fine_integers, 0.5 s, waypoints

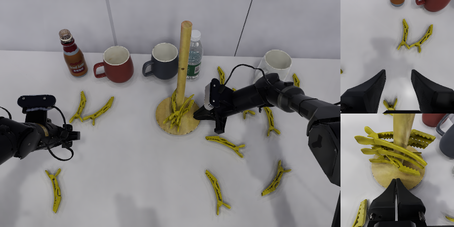R 416 -82 23, 7 72 -69, 100 -7 3, 0. L 317 284 66, 47 3 -88, 6 -100 0, 52. Camera 1 4 695, 53 0 -85, 2 -100 2
41587,-8157,2299,-18141,-17149,-8019,0,31704,28447,6596,-30302,-827,-7632,5206

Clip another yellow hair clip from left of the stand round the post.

41125,-8634,723,-18332,-17206,-7628,0,30086,43756,5153,-29675,-3544,-7312,5326
